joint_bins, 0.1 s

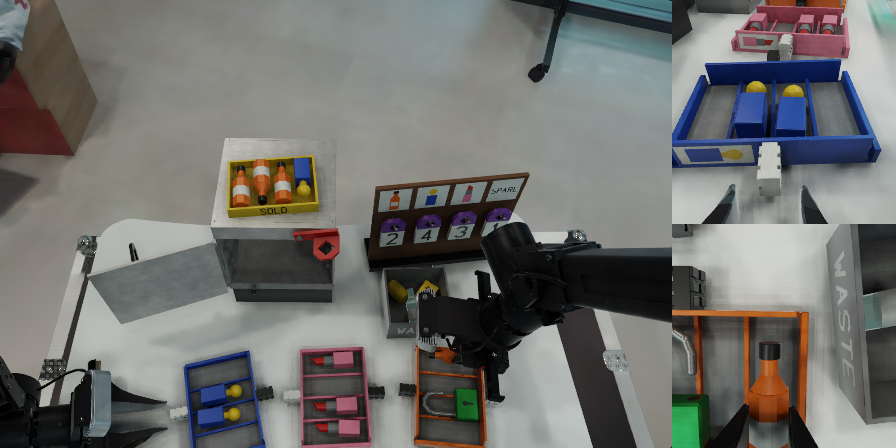R joints 12 97 43 -26 -16 -69, 263 -196 49, 4 31 -95, 99 -13 1, 19. L joints 23 131 34 -25 68 125, 199 216 23, 18 -93 -31, -98 -19 1, 30. Camera -28 -5 780, 57 -3 -82, -4 -100 1

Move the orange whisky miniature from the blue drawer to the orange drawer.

128 132 126 133 128 128 0 128 128 128 128 128 128 88
